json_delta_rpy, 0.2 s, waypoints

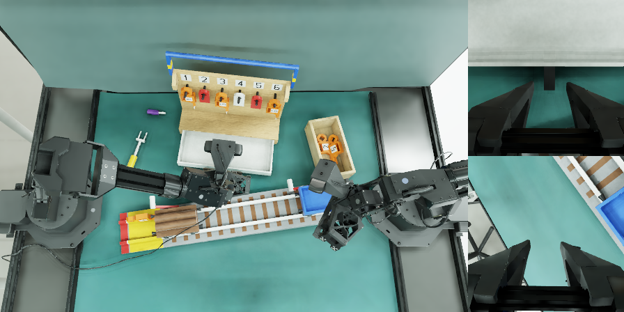R -76 -179 202, -18 43 -88, 78 -49 -40, 32. L 92 39 37, 47 -6 -88, -12 -99 0, 34. Camera -198 26 1035, 33 -2 -94, -1 -100 1

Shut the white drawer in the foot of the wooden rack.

{"right": {"position": {"x": -0.3, "y": -0.5, "z": -0.3}, "rotation": {"roll": -0.2, "pitch": -0.1, "yaw": -0.1}}, "left": {"position": {"x": 7.7, "y": 0.2, "z": -12.8}, "rotation": {"roll": 0.0, "pitch": 0.0, "yaw": 0.2}, "grip": 0.52}}
